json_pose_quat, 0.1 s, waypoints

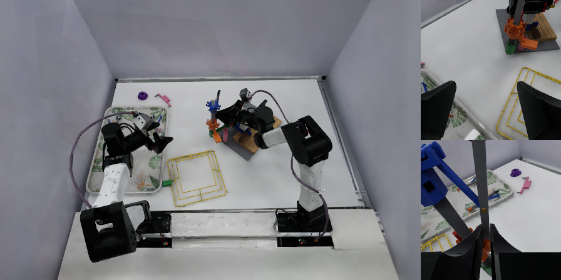R 410 20 169, 39 91 14, 90 -34 -28, 9. L 305 231 201, 66 -74 -14, -74 -67 1, 82. Camera -173 54 959, 50 0 -87, -1 -100 0
{"right": {"position": [0.410, 0.020, 0.169], "rotation": [0.504, -0.592, -0.278, -0.564], "gripper": 0.009}, "left": {"position": [0.305, 0.231, 0.201], "rotation": [0.271, 0.691, -0.305, 0.597], "gripper": 0.082}}

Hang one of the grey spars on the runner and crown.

{"right": {"position": [0.410, 0.018, 0.171], "rotation": [0.503, -0.593, -0.279, -0.563], "gripper": 0.019}, "left": {"position": [0.327, 0.237, 0.207], "rotation": [0.274, 0.708, -0.288, 0.584], "gripper": 0.083}}
